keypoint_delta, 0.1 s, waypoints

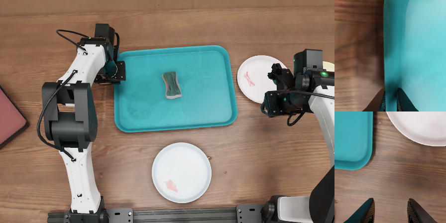R 280 789 280, -20 97 12, 97 19 13, 32. L -197 902 424, 2 100 7, 100 -3 7, 11. Camera 923, -2 94 33, 100 2 0

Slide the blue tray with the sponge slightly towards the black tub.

R499500500498499500507500501 L502499500481501501503499503
